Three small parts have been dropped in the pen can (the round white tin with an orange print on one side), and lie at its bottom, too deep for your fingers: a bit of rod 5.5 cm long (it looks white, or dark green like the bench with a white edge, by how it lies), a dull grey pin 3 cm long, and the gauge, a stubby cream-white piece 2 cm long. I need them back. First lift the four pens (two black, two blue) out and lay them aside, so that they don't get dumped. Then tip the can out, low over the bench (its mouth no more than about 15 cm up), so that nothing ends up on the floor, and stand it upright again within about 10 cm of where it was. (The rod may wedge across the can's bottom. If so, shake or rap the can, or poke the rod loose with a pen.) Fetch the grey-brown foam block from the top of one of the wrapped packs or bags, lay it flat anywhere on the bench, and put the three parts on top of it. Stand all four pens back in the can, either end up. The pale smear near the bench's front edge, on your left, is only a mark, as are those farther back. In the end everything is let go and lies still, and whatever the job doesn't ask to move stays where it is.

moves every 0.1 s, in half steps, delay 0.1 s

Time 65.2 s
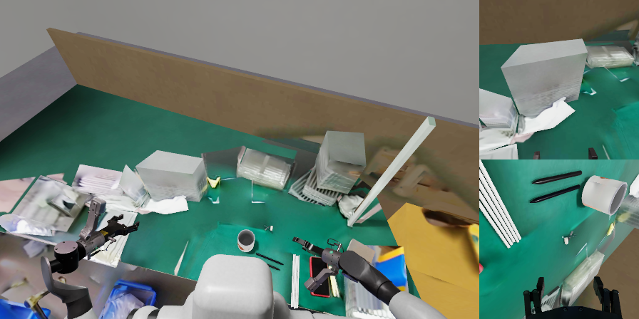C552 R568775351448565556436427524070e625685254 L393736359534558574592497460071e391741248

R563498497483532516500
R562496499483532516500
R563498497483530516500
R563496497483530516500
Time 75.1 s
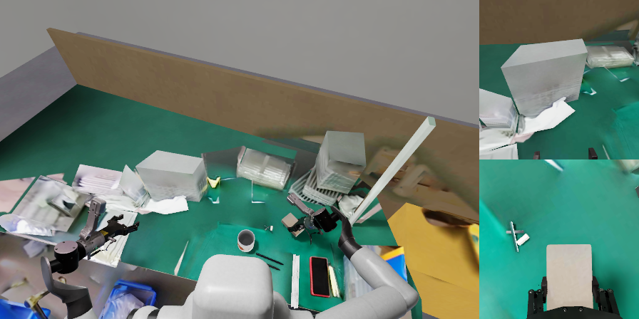C552 R568794380474590534578500562059e617712289 L393736359534558574592497460071e391741248

R496528495
R497522496
R497520496
R499514497
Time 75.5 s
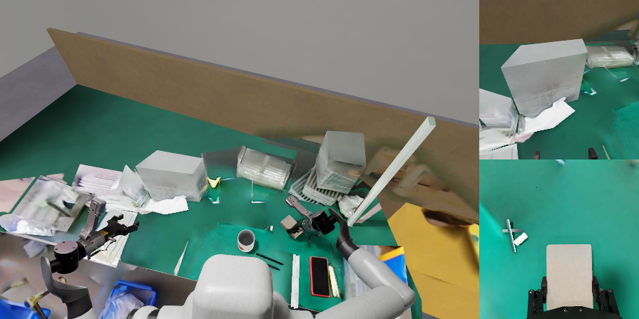C552 R567798380474591533578500562059e616714289 L393736359534558574592497460071e391741248

R500516496
R501516498
R499518497
R499512497500500500514
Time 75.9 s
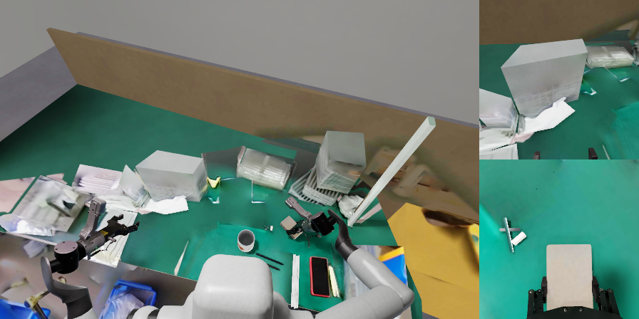C552 R567801379474591533578500562059e616715289 L393736359534558574592497460071e391741248

R499508497500500500513
R501504498498500499510
hold
hold
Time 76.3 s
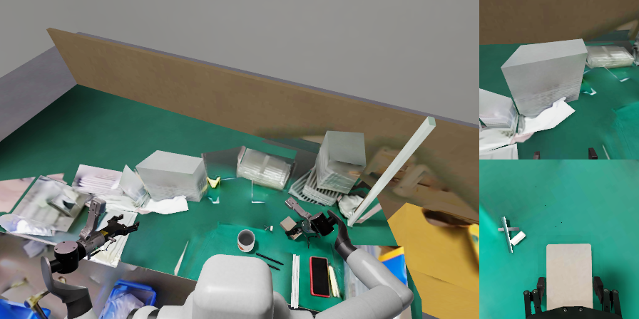C552 R567802379474591533578500562070e616715290 L393736359534558574592497460071e391741248

hold
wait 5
R500476500
R500452500
R479458505502498501460
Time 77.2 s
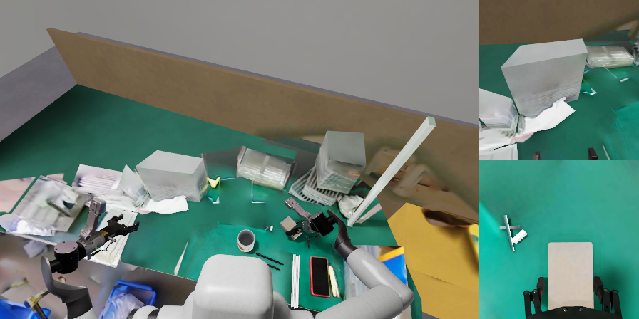C552 R567800379474591532578500562070e616715290 L393736359534558574592497460071e391741248

R461476509502494501460
R437492508500490500460
R426494511500488500478
R420496510500488500490
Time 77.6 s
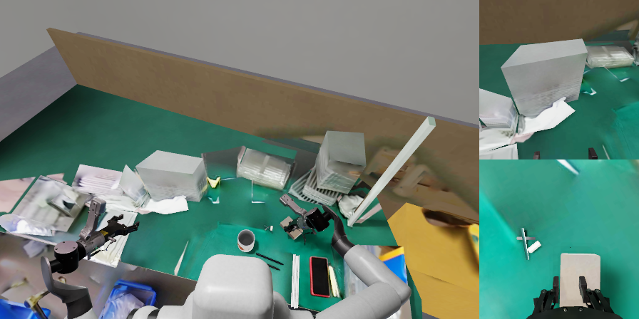C552 R559796380473591531575500566025e614715293 L393736359534558574592497460071e391741248

R451496508502492501500
R453502507502494501500
R452508506500494500500e480502530
R443508506500492500500e477500535
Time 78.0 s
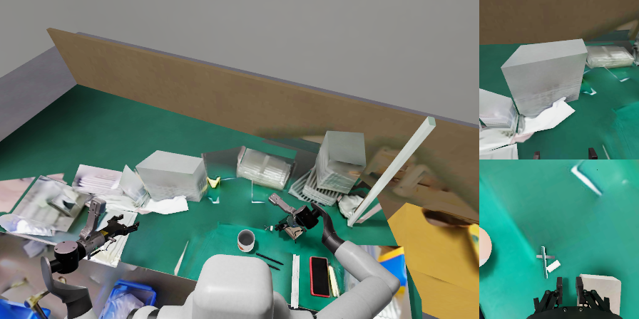C552 R547796381471591529571501570019e610718298 L393736359534558574592497460071e391741248

R458504507501494498500
R465504506
R473504504500496500500
R478504502
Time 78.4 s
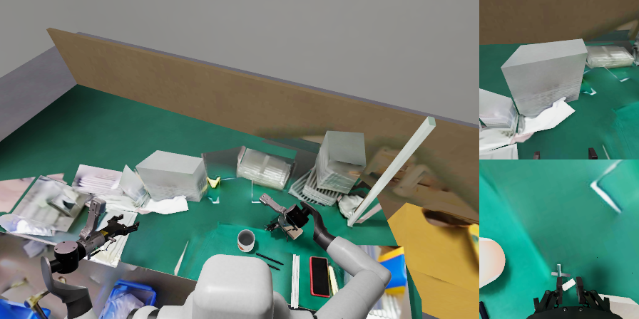C552 R539797382470591528569500573019e606718303 L393736359534558574592497460071e391741248

R483502502
R483502502e493492514
R485504503500498500500e493488517
R486502504
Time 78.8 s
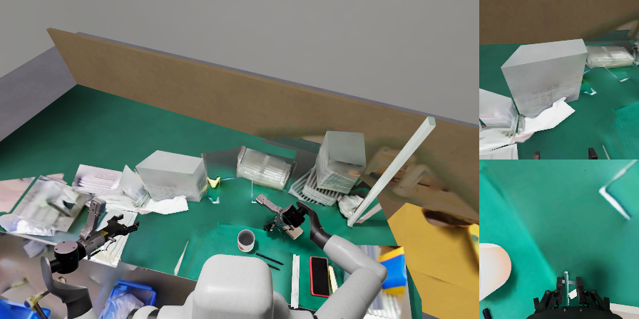C552 R535798382470591527567500574019e604718305 L393736359534558574592497460071e391741248

R486500504
R490500502
hold
hold
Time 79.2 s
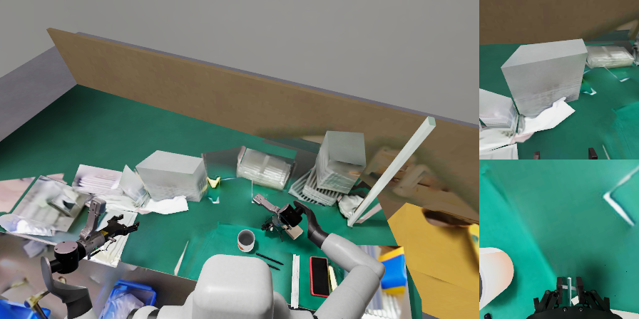C552 R533798383470591527567500574019e603718307 L393736359534558574592497460071e391741248

hold
R502512501
R503524499
R502534496
R501536494
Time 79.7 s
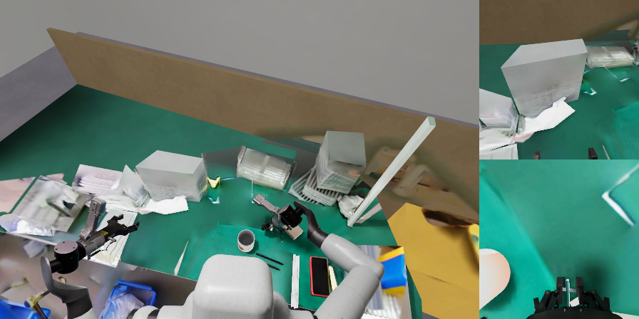C552 R534800383470591528567500574019e603719307 L393736359534558574592497460071e391741248

R500526496498498499491
R500518496498498499491
R498508499500500500485
R500504500500500500490
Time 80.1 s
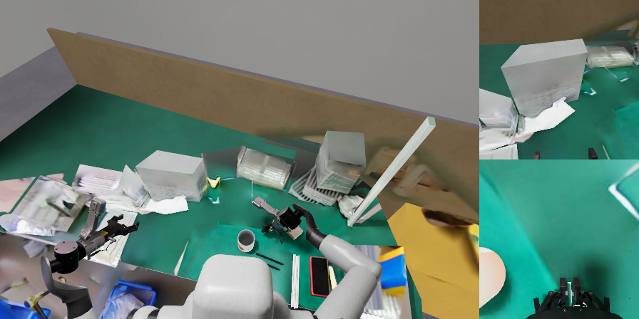C552 R534805383470591527567500574008e602720307 L393736359534558574592497460071e391741248

Re501492503
hold
hold
R502484496
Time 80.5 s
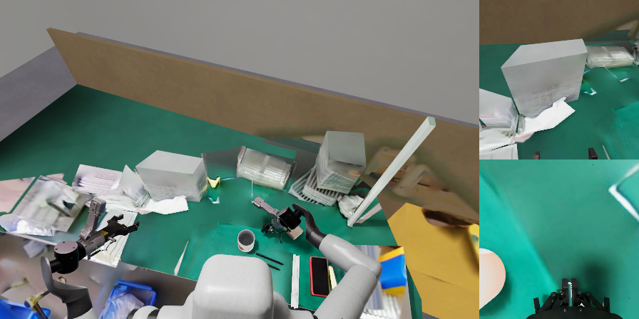C552 R533805383470591527567500574005e602719308 L393736359534558574592497460071e391741248

R502464496
R501450503
R500444509
R499464506
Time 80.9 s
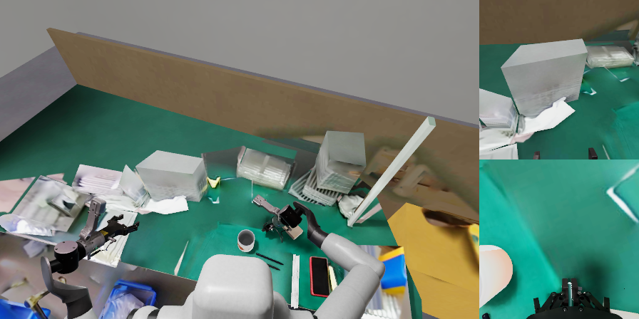C552 R534799382470592526567500575005e603717307 L393736359534558574592497460071e391741248

R499484506
R501496503
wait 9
R512500499
R522500501500502500497
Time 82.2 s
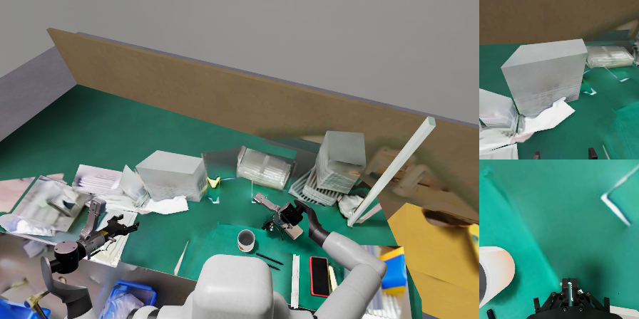C552 R534795383470591527567500574005e604716307 L393736359534558574592497460071e391741248

R549504501498506499497
R567506502496508498497
R558506501497506496497
R555504502499506497497
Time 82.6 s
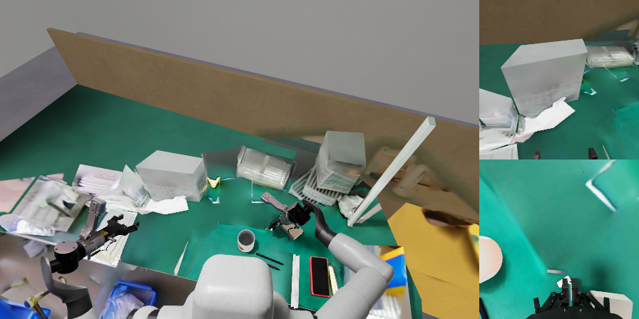C552 R543796383471592527569500572005e608713304 L393736359534558574592497460071e391741248

R563504501498506499497
R572506502497508496497e519474485
R561506500497506496497e515476490
R549504501499504497497
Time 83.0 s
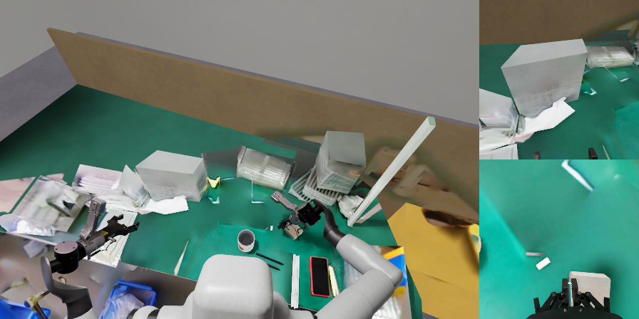C552 R555796383473592527573501569005e611710301 L393736359534558574592497460071e391741248

R542506502499504497497
R534506500498504499497
R525506500
R523504499499502497497
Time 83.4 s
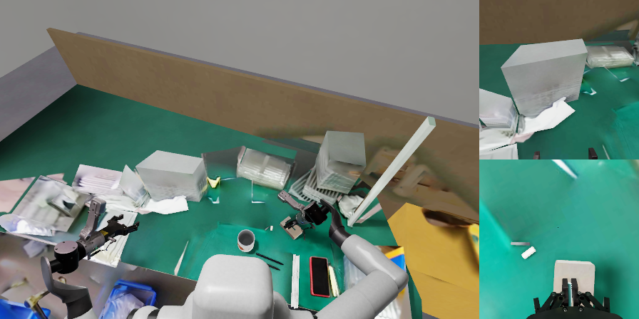C552 R561796384474593527574501567005e613708300 L393736359534558574592497460071e391741248

R517504498
R512510499
R510516498
R508518497498502499497
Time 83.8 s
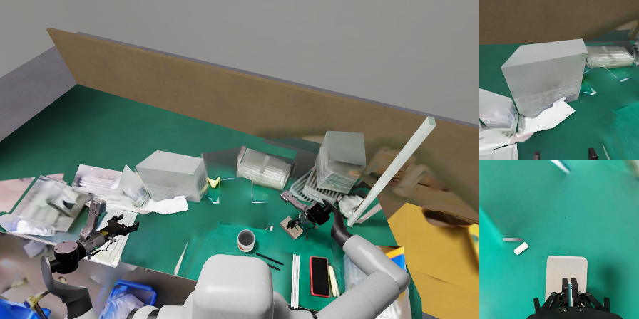C552 R565797385476593528575499567005e613708299 L393736359534558574592497460071e391741248

R503518495
R500514496498500499514
R499508497500500500510
R500506496500500500507
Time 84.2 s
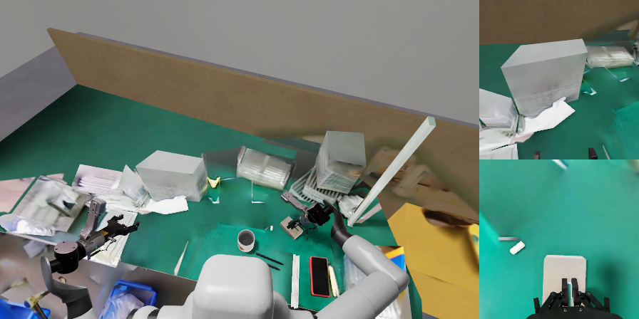C552 R565798384476593528575500566014e613708299 L393736359534558574592497460071e391741248

R500506496
R502504496
R501504498
R501504498
R501504498
R501504498
R499504497
R499504497
R499504497
R499504497
R499504497
R499504497
hold
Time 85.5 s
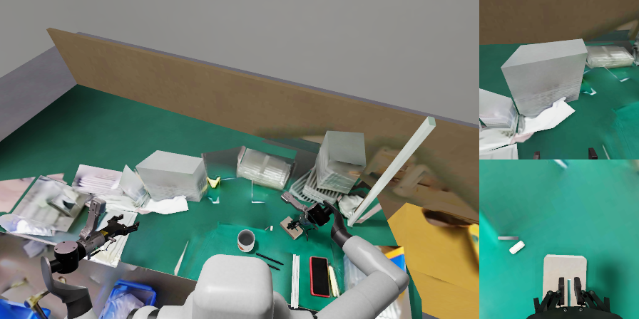C552 R565799384476593528575500566014e613709299 L393736359534558574592497460071e391741248

hold
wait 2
R500484500
R500468500
R495472502498494499522
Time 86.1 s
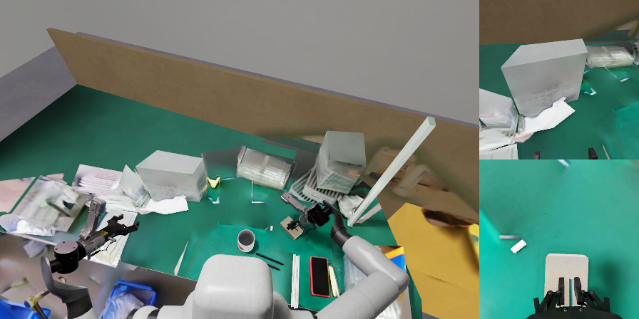C552 R565798383476593527575500566014e613708299 L393736359534558574592497460071e391741248

R489484503499490497522
R476494499498478495515
R464496495496468491500
R454496496496464491500
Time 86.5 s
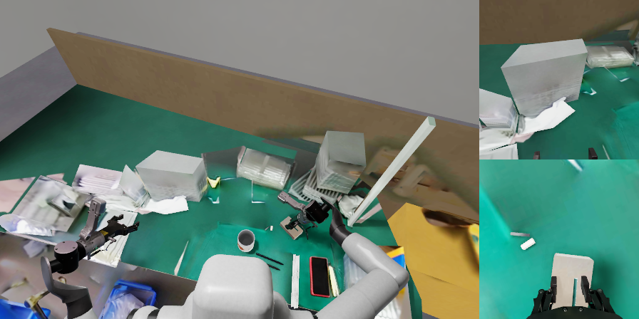C552 R561796382476595521565499576035e611706303 L393736359534558574592497460071e391741248

R454494498496462491500
R456498497494462490500
R458498498495464488500
R473498499497476492500
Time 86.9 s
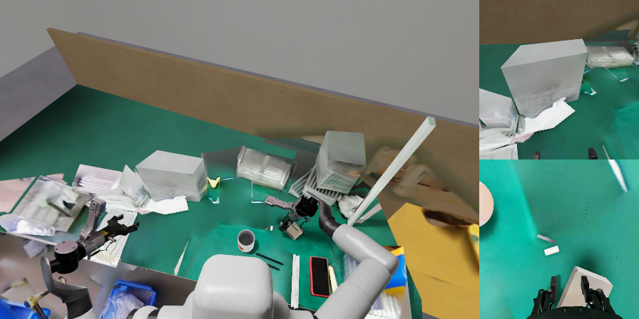C552 R553796381478597512545499589035e606704309 L393736359534558574592497460071e391741248

R478500499498482495500
R482504500498482495500
R476504499497482496500
R482502500497486496500
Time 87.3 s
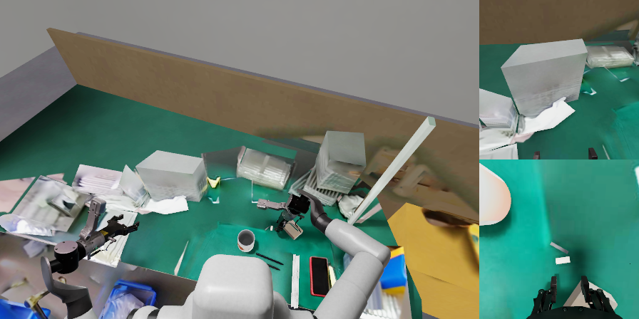C552 R548797380480598507531499595035e602702314 L393736359534558574592497460071e391741248

R488500501499488497500
R488500501499490497500
R488502501500490496500
R487502500500488496500
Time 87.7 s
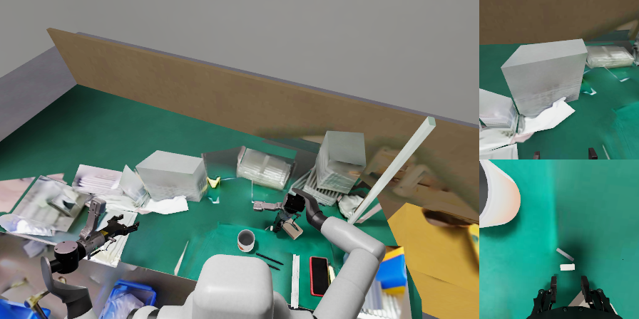C552 R545798380482598504524500597035e599702317 L393736359534558574592497460071e391741248

R488502501499490497500
R496500503
hold
R504496502
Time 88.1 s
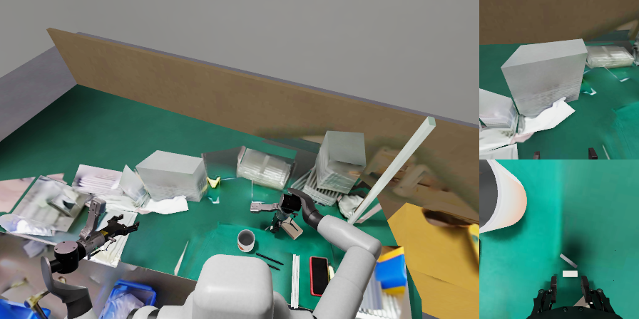C552 R543799379483598503518500598035e597702319 L393736359534558574592497460071e391741248

R502496501
R501496503
R502498501
R504498502
R504496502
R502496501
R502498501
R504498502
R504498502
R504498502
R504498502
R504498502
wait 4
R502514501
R504528502
R502534501
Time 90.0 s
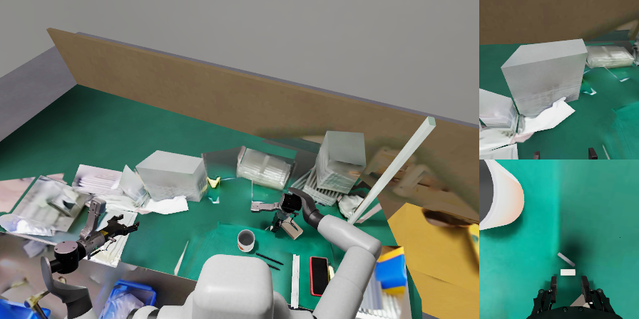C552 R544800380483598504519500598035e597702319 L393736359534558574592497460071e391741248

R499532497
R498520499500500500491
R497512496500500500491
R496504498500500500477
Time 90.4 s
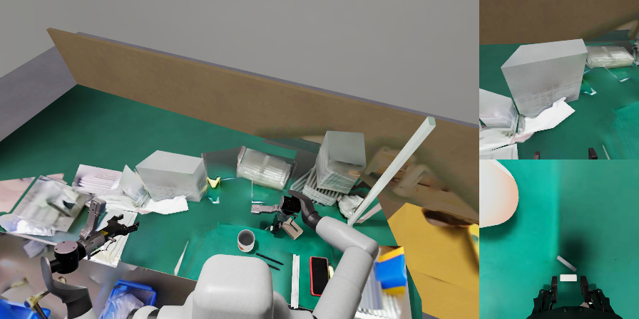C552 R544804380483598503519500598028e596704319 L393736359534558574592497460071e391741248

R496504498500500500482
R496502498500500500489
R496502498500500500490
R496502498500500500490
R496502498
R496482498
R496464498
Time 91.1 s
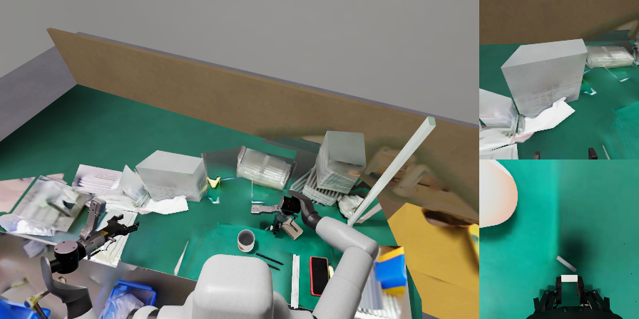C552 R544804380483599503519500598021e596703319 L393736359534558574592497460071e391741248

R499450502
R500448504
R498466504
R497484505
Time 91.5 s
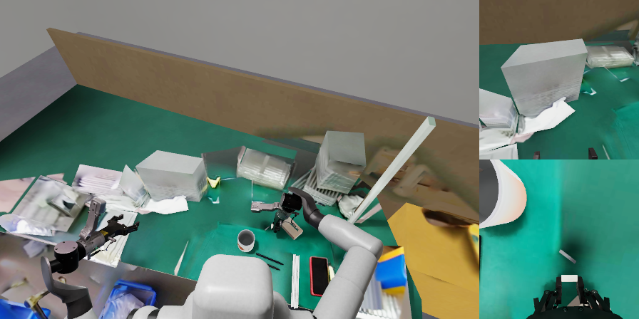C552 R544797380484599503519500598021e598701318 L393736359534558574592497460071e391741248

R499496502
R499496502
R499496502
R499496502
R499496502
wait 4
R535500516e508502493
R608502535e523508478
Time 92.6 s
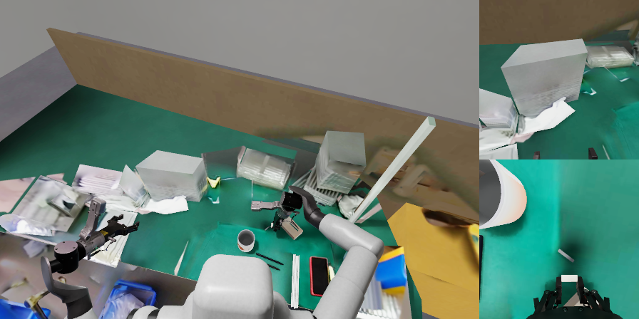C552 R544795380483598503518500598021e598700318 L393736359534558574592497460071e391741248

R640506535e530508473
R587508514e518506483
R522506501
R497504496
